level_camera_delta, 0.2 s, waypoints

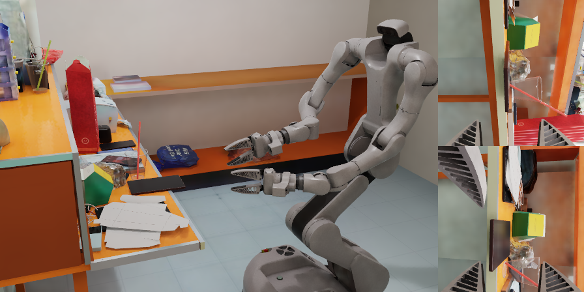R 42 717 1842, -90 18 -41, -16 -98 -7, 59. L 61 790 1760, -100 1 9, -1 -100 0, 59. Base. Camera 806, 0 34 94, 100 0 0

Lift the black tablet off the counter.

R500500500500500500501 L500500500500500500501 B508505493
